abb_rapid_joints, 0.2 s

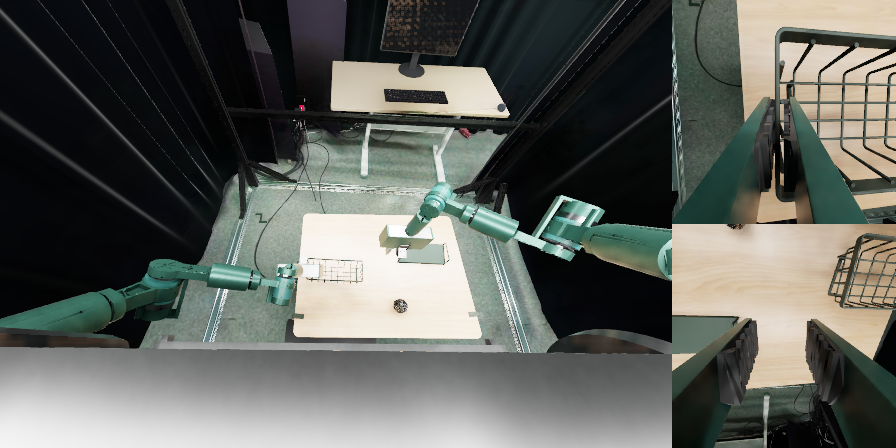R joints -60 65 37 -79 43 76 -127, 391 -229 254, 0 10 -99, -1 99 10, 34. L joints 55 92 5 -55 -18 56 -100, 346 99 151, 32 -9 -94, -3 -100 8, 6. Torso joints 126. Base. Camera 60 1 1055, 48 -2 -88, 1 -100 2
T_ROB_R: MoveAbsJ [-59.9,65.1,37.3,-78.8,42.7,76.5,-126.5], vmax, fine, tool0;
T_ROB_R: g_MoveTo 33.6;
T_ROB_L: MoveAbsJ [55.2,92.5,5.3,-54.9,-18.4,56.5,-100.1], vmax, fine, tool0;
T_ROB_L: g_MoveTo 6.2;
Set_torso [126.5];
Set_base [0.0,0.0,0.0];

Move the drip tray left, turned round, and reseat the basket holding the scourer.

T_ROB_R: g_MoveTo 33.9;
T_ROB_L: MoveAbsJ [57.8,84.6,4.8,-66.4,-14.1,59.8,-102.6], vmax, fine, tool0;
T_ROB_L: g_MoveTo 0.0;
Set_base [-0.1,0.0,0.0];
